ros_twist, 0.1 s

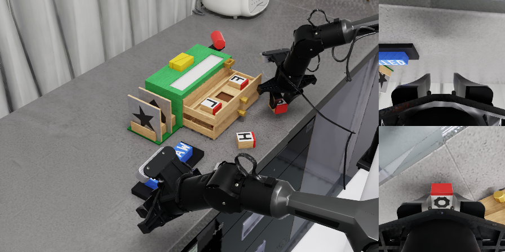R 278 -208 46, 24 -11 -96, 51 86 3, 33. L 256 325 117, 74 6 -67, -8 100 0, 40. Camera -188 752 806, 49 -60 -63, -78 -63 0

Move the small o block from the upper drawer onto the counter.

right_twist: {linear: {x: -0.003, y: 0.000, z: 0.000}, angular: {x: -0.01, y: -0.03, z: 0.01}}
right_gripper: {position: 0.000}
left_twist: {linear: {x: 0.000, y: 0.000, z: 0.000}, angular: {x: 0.00, y: 0.00, z: 0.00}}
left_gripper: {position: 0.041}
